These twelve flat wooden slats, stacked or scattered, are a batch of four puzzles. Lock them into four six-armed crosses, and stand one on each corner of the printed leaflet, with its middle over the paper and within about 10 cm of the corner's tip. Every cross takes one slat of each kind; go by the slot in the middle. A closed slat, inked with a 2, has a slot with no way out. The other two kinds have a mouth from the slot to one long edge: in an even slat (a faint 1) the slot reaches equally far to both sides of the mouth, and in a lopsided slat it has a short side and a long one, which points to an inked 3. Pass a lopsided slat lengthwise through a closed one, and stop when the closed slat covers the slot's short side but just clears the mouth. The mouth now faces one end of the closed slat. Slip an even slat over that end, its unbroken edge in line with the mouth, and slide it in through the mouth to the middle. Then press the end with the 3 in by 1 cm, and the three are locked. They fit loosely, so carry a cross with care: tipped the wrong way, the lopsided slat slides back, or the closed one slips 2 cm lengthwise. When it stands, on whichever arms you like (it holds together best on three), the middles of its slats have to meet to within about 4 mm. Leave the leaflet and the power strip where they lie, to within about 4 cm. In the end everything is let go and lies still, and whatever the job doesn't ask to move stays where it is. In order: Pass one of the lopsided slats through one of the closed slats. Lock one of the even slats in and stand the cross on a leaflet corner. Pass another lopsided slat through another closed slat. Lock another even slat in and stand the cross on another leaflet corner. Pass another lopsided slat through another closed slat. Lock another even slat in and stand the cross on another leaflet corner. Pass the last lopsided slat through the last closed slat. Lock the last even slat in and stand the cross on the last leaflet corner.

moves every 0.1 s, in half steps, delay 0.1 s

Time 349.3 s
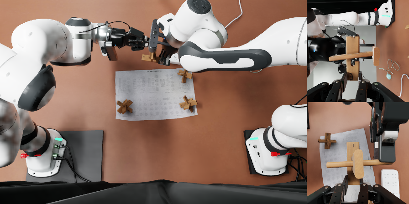C570 R509710372473596504511499599027e621606307 L501696385599500484501600501027e414617309

L500504500
hold
R502498492490502500490
R504496484480504500490
R504492488476502497490
R504488494476500497490 L498502502
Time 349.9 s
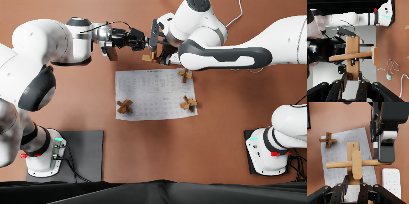C570 R510709371474597501512502599027e621607309 L502696385599500483500600501027e415618309

R502484504482498494490 L496502504
R500486510488496494490 L496500504
R498494514500496494490 L498494502
R496502514512498496490 L502490498
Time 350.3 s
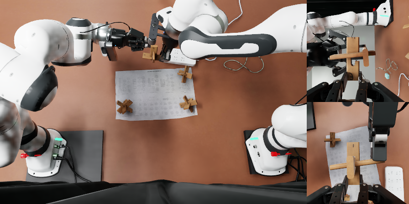C570 R510706373477597495511508599027e623608315 L501698386599501484499600501027e415618309

R496500510520498496490 L504490494
R498494506524500495490 L506490490
R500490504528500497490 L506490490
R500488504530500497490 L506492490
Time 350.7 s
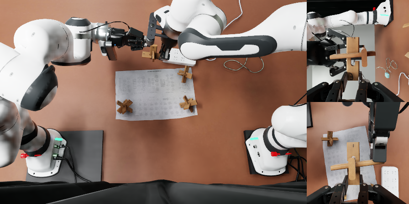C570 R509705374479598499510503599027e623608315 L501698386599501485499600501027e415618309

R502494502532500497490 L506492490
R500500500532500497490 L506492490
R498502496530500499490 L504494492
R496504492526500501490 L502496494
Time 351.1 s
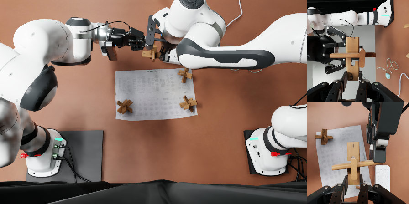C570 R510703374482598510509491599027e620606306 L501697386599500484500600502027e415618309

R494504490522500503490 L500496496
R494504490516500504490 L500496498
R494504492510500504490 L498496500
R494504494506500506490 L498496500
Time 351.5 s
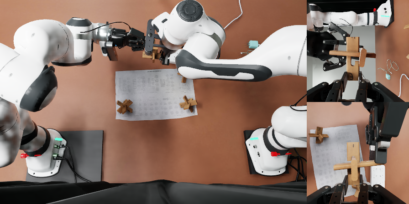C570 R510703373484597519509483598027e618606299 L502697385599500483500600502027e415618309

R494506496504500506490 L496496502
R494508496502500506490 L496498500
R494508496502500506490
R496508494502500506490
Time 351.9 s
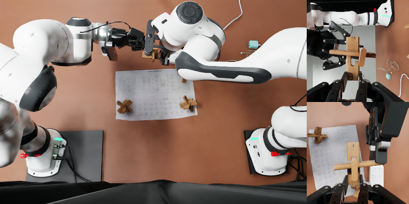C570 R510703373483597520509481598027e618606298 L502697385599500484500600501027e415618309

R498506494
R500504494 L502496500
R500502496 L502494500
L502494502
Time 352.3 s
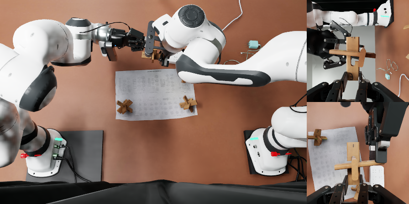C570 R509703373481596521510480597027e618606296 L501697385599501484500600501027e415618309

L502496502
L502496502
L500496502
L500496502
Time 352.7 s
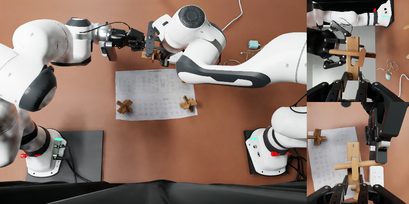C570 R509703372481596522510480597027e618606295 L501697385599500483500600501027e415618309

hold
hold
L500504502
R500498504 L500510502
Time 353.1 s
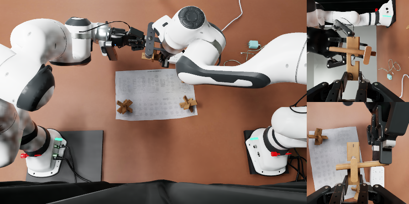C570 R509704372481596521509480598027e618606296 L502695385599499483501600501027e414617309

R500498504 L500514502
R500496504 L500514502
R500496504 L500514502
R500496506 L500514502
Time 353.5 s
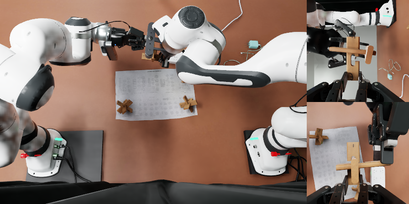C570 R509704372481596521509481598027e618606296 L502695385599499484501600501027e414617309

R500494506 L500512502
R500494506 L500512502
R500496504 L500508502
R500496504
hold
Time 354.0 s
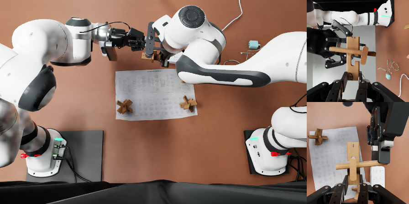C570 R509704372481596521509481598027e618606296 L501697385599500484500600501027e414617309

hold
L502496502
L502496502
L502496502
L502496502
R502504490494502504490 L502496502
R504506482488502510490 L502496502
R508502484486502506490
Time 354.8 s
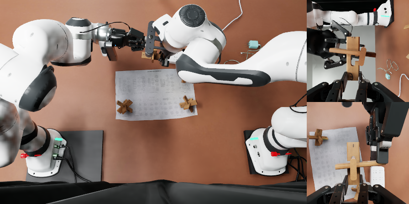C570 R509704372480596519510482598027e618606296 L501697385599500484500600501027e415618309

R512496486488502498490
R510490490494502492490
R504484492496500490490
R498492496498500494490
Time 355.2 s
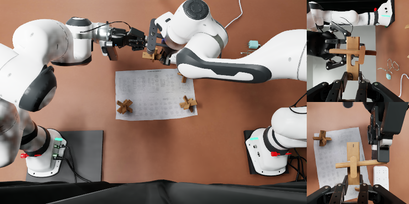C570 R510703372479597515510487599027e618606296 L502696385599500484500600501027e415618309

R494500502502498496490 L496504500
R490508504504498500490 L494506498
R490508502 L494506498
R492508502506500502490 L496506496
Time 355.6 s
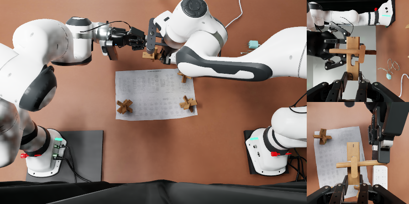C570 R510702372481597515508487599027e618606298 L502696386599500484500600501027e415618309

R492506502508500502490 L496504496
R494506502512500502490 L498502494
R496506502514498502490 L498502494
R498506500514498502490 L498502494
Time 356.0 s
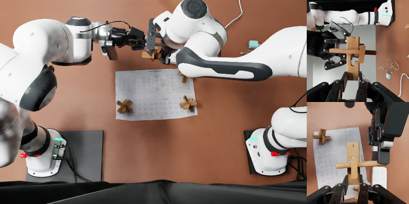C570 R509703373480597516507486599027e619606298 L502696386599500484500600501027e415618309

R500506500512498500490 L500500494
R500504498510498500490 L500500496
R502504498508500500490 L500500496
R502504498508500500490 L500498496
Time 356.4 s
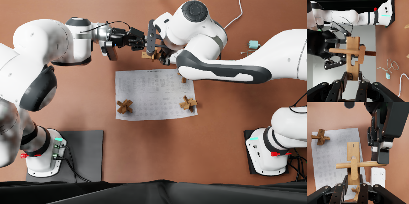C570 R509703373479596518507483598027e618606297 L502697386599500484500600501027e415618309

R502502498506500498490 L500498496
L500498496
L500498496
hold
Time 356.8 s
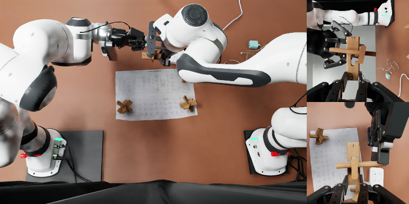C570 R509703373479596521505480598027e618606295 L502697385599500484500600501027e415618309

hold
hold
hold
hold
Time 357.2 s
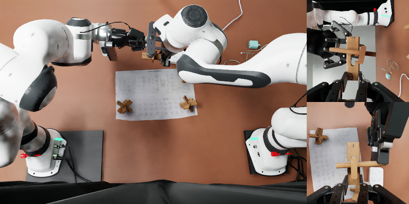C570 R509703373480596521506480598027e618606295 L502697385599500484500600501027e415618309

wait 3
R500498500
hold
R500496500
R500496500
R500494502
R500494502
R500496504
R500496504
R502496506
R502496506
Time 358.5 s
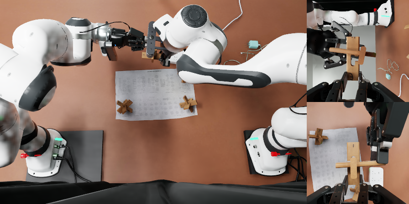C570 R509703373479596521507480598027e618606295 L501697385599500484500600501027e415618309

R502494508
R502494508
R502494508496500500490
R502494508
R502494508
R502494504492498500490
R504494500490498500490
R502494500490498500490
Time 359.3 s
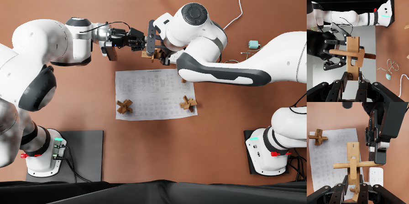C570 R509703373479596520507481598027e618606296 L501697385599500484500600501027e415617309

R502494500490498500490
R502494500492498500490
R502494500494498500490
R500496500
